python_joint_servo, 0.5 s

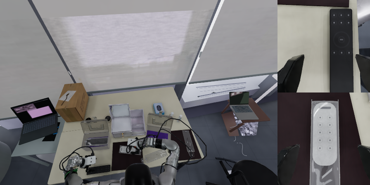R joints -86 -41 81 -9 78 40 10, 261 43 76, 10 59 -80, 99 -16 0, 75. L joints -15 104 -53 26 -49 -44 -72, 165 307 72, 4 -52 -85, -100 -6 -1, 66. Camera -46 6 1071, 65 -4 -76, -7 -100 0
right.servo_j([-1.493, -0.724, 1.417, -0.150, 1.356, 0.695, 0.171])
right.gripper.move(0.075)
left.servo_j([-0.270, 1.815, -0.926, 0.459, -0.849, -0.774, -1.251])
left.gripper.move(0.066)

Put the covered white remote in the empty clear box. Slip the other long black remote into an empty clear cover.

right.gripper.move(0.076)
left.servo_j([-0.228, 1.775, -0.954, 0.682, -0.922, -0.936, -1.363])
left.gripper.move(0.065)
